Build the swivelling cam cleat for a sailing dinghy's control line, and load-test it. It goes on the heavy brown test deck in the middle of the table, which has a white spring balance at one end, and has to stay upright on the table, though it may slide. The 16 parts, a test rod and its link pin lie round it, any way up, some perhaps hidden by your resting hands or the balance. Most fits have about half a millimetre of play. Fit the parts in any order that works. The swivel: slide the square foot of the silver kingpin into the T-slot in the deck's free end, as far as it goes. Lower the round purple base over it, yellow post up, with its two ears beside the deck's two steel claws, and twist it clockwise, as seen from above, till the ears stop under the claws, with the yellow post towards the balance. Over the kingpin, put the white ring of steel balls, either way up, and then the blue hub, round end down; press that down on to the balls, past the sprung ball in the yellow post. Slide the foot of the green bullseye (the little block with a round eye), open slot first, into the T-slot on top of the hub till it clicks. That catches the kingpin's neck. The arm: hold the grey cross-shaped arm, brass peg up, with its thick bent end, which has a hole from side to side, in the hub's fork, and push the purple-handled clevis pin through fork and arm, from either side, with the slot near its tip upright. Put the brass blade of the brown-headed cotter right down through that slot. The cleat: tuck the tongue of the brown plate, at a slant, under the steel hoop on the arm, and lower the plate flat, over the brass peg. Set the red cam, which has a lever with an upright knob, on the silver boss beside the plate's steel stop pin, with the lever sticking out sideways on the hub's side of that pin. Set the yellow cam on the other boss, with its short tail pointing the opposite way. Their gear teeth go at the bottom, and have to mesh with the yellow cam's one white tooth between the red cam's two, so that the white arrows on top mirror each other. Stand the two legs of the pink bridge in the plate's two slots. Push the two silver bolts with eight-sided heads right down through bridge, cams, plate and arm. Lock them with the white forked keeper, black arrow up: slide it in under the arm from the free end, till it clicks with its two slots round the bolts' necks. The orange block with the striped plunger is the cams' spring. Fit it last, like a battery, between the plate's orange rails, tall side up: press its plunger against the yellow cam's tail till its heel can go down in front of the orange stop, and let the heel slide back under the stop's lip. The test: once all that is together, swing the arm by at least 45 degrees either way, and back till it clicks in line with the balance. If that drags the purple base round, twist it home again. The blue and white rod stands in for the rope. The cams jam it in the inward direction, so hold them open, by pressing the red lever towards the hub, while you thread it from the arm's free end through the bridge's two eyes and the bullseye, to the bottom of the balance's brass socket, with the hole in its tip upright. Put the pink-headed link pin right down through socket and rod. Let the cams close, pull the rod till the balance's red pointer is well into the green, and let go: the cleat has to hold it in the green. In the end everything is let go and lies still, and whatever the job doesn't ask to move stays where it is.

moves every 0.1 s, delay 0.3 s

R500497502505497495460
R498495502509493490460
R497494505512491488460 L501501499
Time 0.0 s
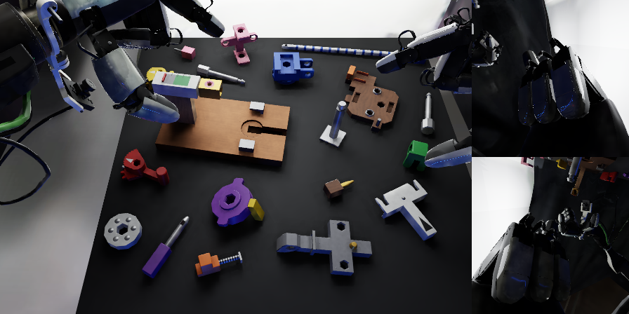C555 R545585324407527476533535412094 L482576334588535468541475588094

R497495507512491487463
R495498507512492487474
R493499507512492487486
R491501505512492487500
R488502504512491487500
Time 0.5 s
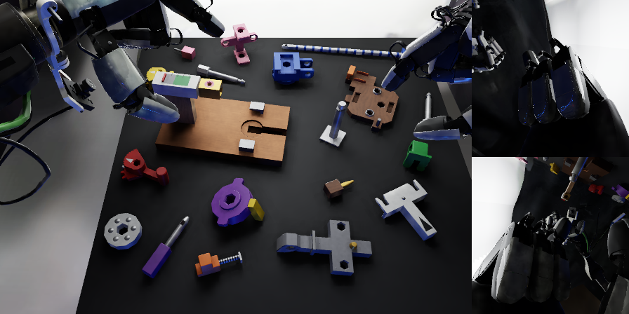C555 R544584325417547471550541423041 L482576334588535468541475588094

R488503504511491487500
R488503505512491488500
R488503505512491488500
R487504504512491488500
R485505504512491487500
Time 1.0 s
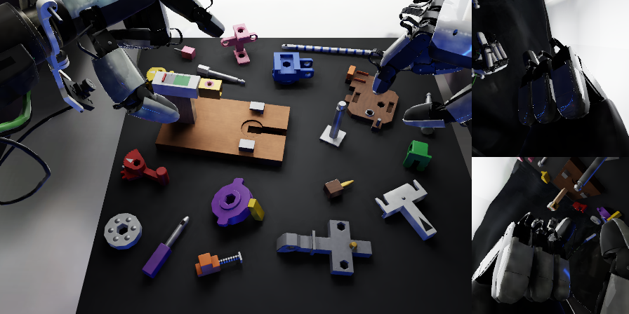C555 R542585328434570473569541440032 L482576334588535468541475588094

R485505504511491487500
R485505504512490488500
R485505505512490488500
R485506504512490488500
R485506504512491487500
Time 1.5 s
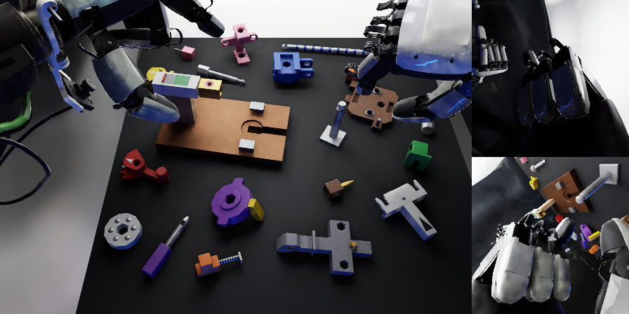C555 R539587330456588481585533458032 L482576334588535468541475588094

R484507503512491487500
R484507504512490488500
R485507503511490488500
R486507503510491489500
R488505502508494493500
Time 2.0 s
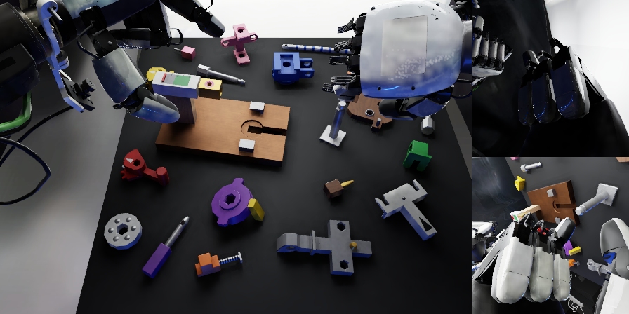C555 R535591333479598494595519477032 L482576334588535468541475588094

R489505501506495495500
R492506500506495494500
R493507500506495494500
R492507500506495494500
R493505499504496496500
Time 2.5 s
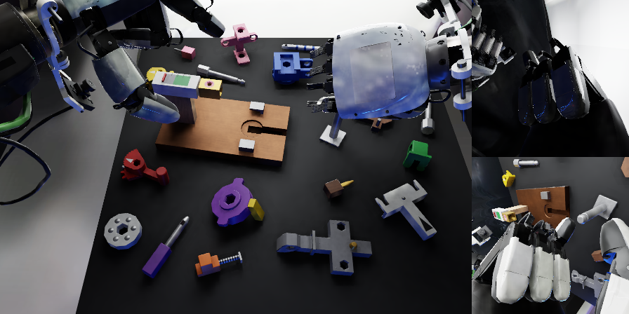C555 R532594334496600507599505490032 L482576334588535468541475588094

R493503499502498498500
R494501499
R495500499
R495500499
R495500499
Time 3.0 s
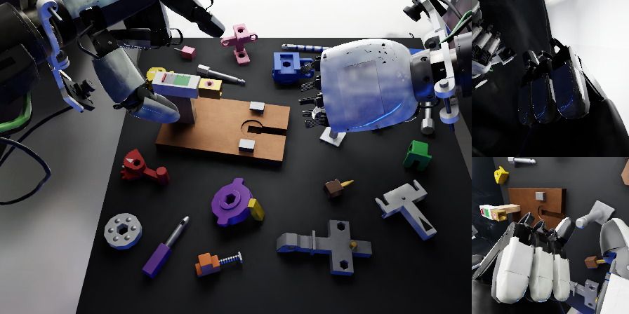C555 R532596335501599512600500494032 L482576334588535468541475588094

R496500499
R498500499
hold
hold
hold
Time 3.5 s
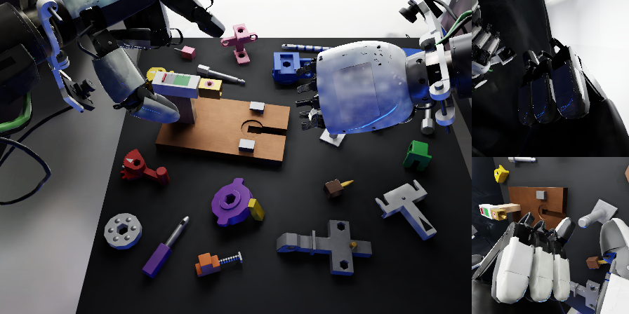C555 R530596334501599512600500495032 L482576334588535468541475588094

R499508501500499501500
R498515502
R498519501
R498515500
R498512500
R499510500499499500500
R500509500
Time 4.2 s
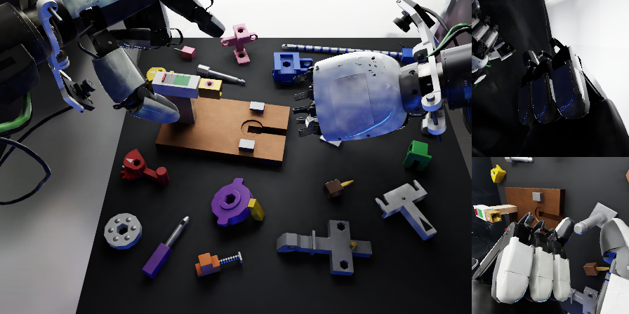C555 R530601335500599513600500495032 L482576334588535468541475588094

R499508501
R499508501
R500508500
R500507500
R500504500500500500470
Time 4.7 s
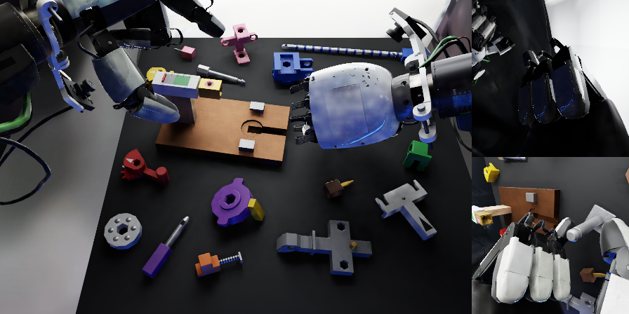C555 R529605336500599513600500496032 L482576334588535468541475588094

R500502500500500500470
R500501499500500500482
R500500500500500500494
R501501500500500500494
R501501500500500500494
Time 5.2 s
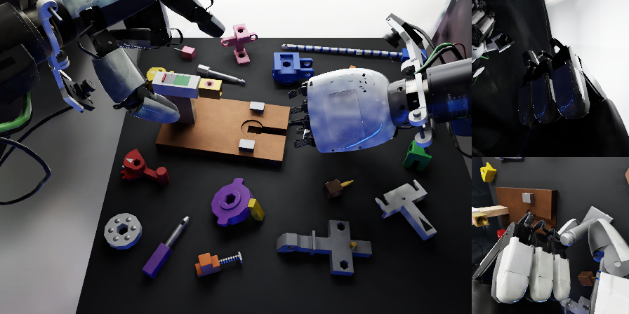C555 R529606336500599513600500496010 L482576334588535468541475588094

hold
hold
hold
hold
R501495500
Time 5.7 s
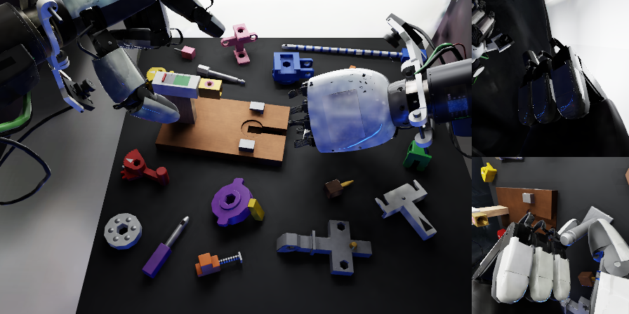C555 R529606336500599513600501496010 L482576334588535468541475588094

R502489501
R501477501
R501467502
R502474504
R503487504
R503496502
R501497501
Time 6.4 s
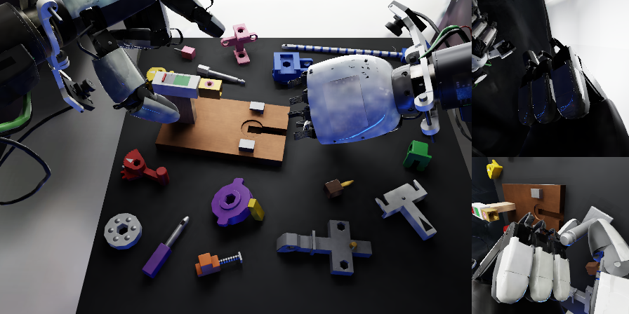C555 R528599335500599512600501497010 L482576334588535468541475588094

R501498501
R501498502
R501498501
hold
hold
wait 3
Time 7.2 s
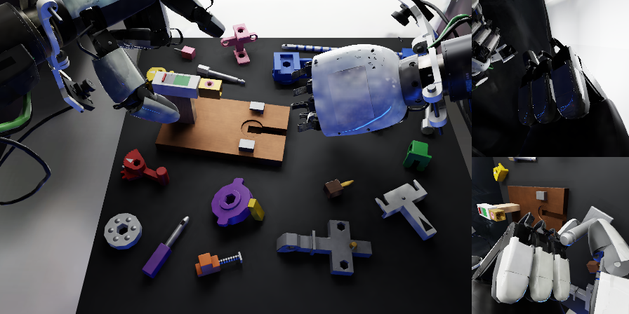C555 R529598335500599513600500496010 L482576334588535468541475588094

R493505499500492500494 L499499499506502503500
R487510498501485500494 L499498499513505507500
R482515498501482500494 L498499498516506508500
R476517496500482500494 L497500497516506507500
R475517495499481500494 L497501496515506507500
R476516495500480500494 L497503495515506508500
R484511496500488500494 L497504495515506508500
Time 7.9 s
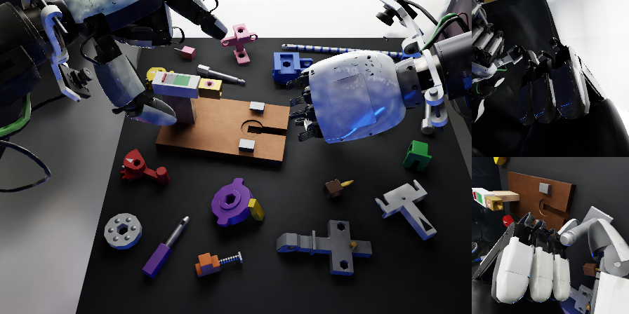C555 R525601336498599515599500516010 L482576334582550471550463578094

R490506496499495500494 L497504495515506507500
R495502497 L497504495515506507500
R498501499 L497504495515506508500
L497505495515507508500
L497505495515507508500
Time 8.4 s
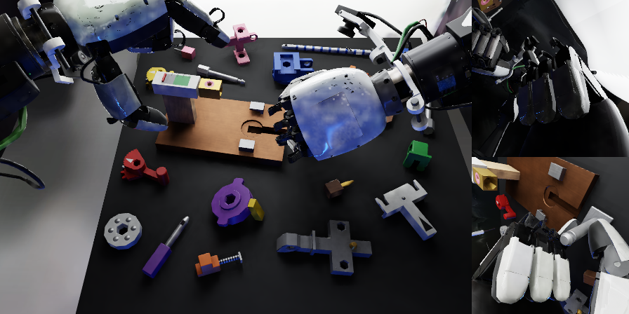C555 R520605334495599515594500533010 L481578332572567479562453562094

L497506495516506508500
L498506495515506508500
L499506493514506508500
L499506494515506508500
L499507494515506507500
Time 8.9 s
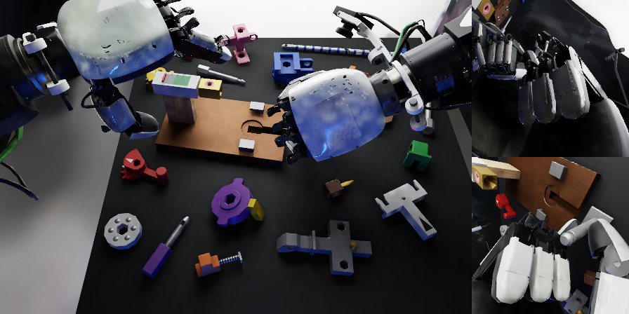C555 R519605334495599515594500533010 L480581331558582494577449539094

L498507494515506507500
L498507494515507508500
L499508493514507508500
L500508494514506508500
L499508494515506508500
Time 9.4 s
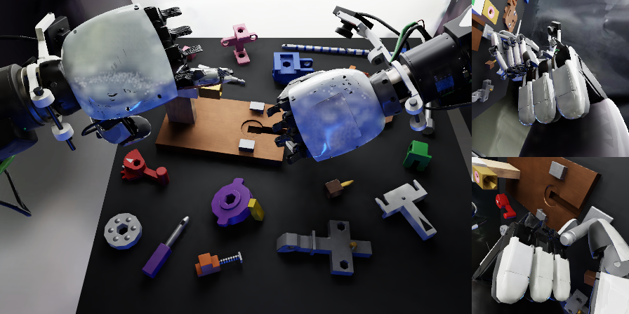C555 R519605334495599515594500533010 L478583330547588512586452519094

L499508494515507508500
L499508494514507508500
L499508495514506508500
L498508495514506508500
L498510495514506508500
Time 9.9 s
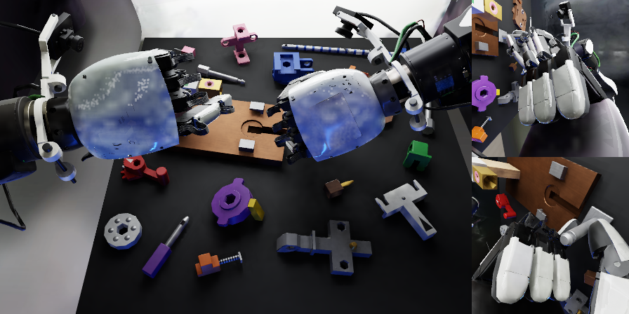C555 R519605334495599515594500533010 L478586328536588532593463497094

L498510495515506508500
L498510495515506508500
L497510496514506508500
L497510497514506508500
L498510497515506509500
